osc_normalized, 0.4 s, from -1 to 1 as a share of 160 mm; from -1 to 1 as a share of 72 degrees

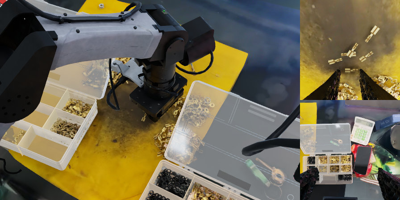R 281 -276 306, 47 1 -88, 1 -100 0, 94. L 386 47 18, -1 1 -100, 99 -16 -2, 32. Camera 18 -161 739, 45 28 -85, 52 -86 -1

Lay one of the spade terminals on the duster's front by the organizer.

[0.000, 0.000, 0.000, 0.000, 0.000, 0.000, -1.00, -0.002, -0.001, -0.002, 0.000, 0.000, 0.000, 0.31]
